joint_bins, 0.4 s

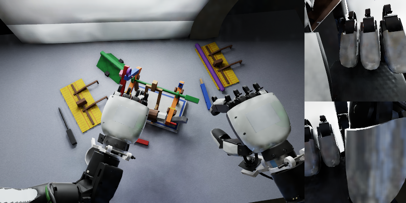R joints -48 -34 13 -144 -69 83, 336 -105 225, 35 58 -73, -87 -7 -48, 27, tips 22 100 80, 27 50 86, 23 74 8, 40 72 -2, 58 70 -13. L joints 52 -68 39 -31 -77 116, 406 71 137, 41 -52 -75, 77 -25 59, 27, tips 34 -98 69, 36 -50 76, 15 -76 6, 30 -74 -6, 46 -72 -18. Camera 166 40 744, 40 -2 -92, -6 -100 0

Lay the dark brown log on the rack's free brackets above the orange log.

130 127 127 130 128 125 87 128 128 128 128 128 128 128 128 128 128 128 128 128 128 128 132 108 155 143 119 145 0 128 128 128 128 128 128 128 128 128 128 128 128 128 128 128
